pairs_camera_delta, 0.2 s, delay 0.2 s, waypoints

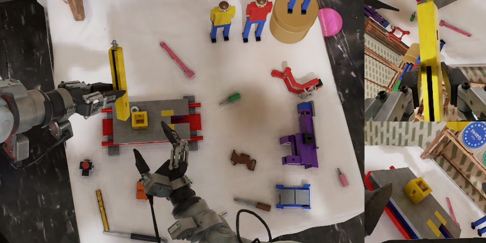R -74 30 1274, -47 -80 37, 60 -60 -53, 100. L -130 -63 1172, 68 -22 70, -71 -42 56, 24. Camera 1359, 0 -24 -97

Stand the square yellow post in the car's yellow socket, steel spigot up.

R: position x=+0 y=+0 z=+1 rotation rx=+0.0 ry=-0.2 rz=+0.3 | L: position x=+9 y=-9 z=+30 rotation rx=+11.8 ry=+6.3 rz=+11.8 grip=-24
